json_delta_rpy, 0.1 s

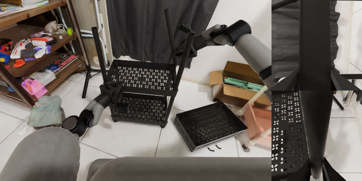R 628 -122 383, 23 73 -65, 95 -31 -2, 17. L 493 126 303, 79 -61 -2, -3 1 -100, 37. Base. Camera 65 62 719, 70 0 -72, 0 -100 0

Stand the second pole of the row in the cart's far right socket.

{"right": {"position": {"x": 0.2, "y": 1.0, "z": -0.3}, "grip": 0.00}, "left": {"grip": 0.00}}
